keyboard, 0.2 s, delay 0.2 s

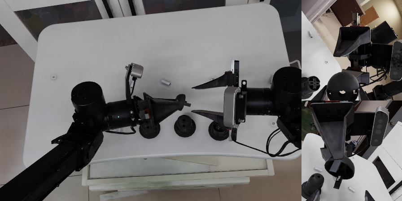R 7 691 307, -99 6 12, 7 -50 86, 49. L -37 679 295, 97 12 21, 21 -83 -52, 35. Camera 849, -12 90 41, 99 13 0

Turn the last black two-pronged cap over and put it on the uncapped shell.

R> d21 f4 w2 i1 q1 l5 L> d4 f2 s2 i1 j4 x35
